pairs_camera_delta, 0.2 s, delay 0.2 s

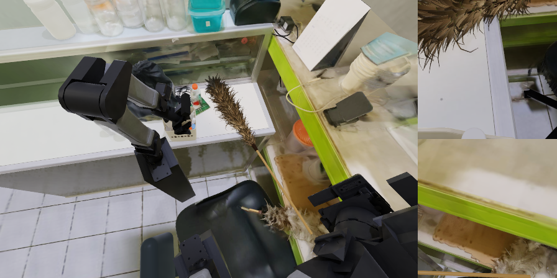R 281 165 359, 67 -3 74, 47 79 -39, 74. L -97 -60 773, 73 24 64, 7 91 -42, 70. Camera 778, 0 -44 -90

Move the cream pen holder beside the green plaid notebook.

R: position x=+0 y=+0 z=+0 rotation rx=+0.0 ry=-0.1 rz=+0.0 | L: position x=-3 y=-8 z=-21 rotation rx=-0.3 ry=+0.2 rz=-0.2 grip=+4
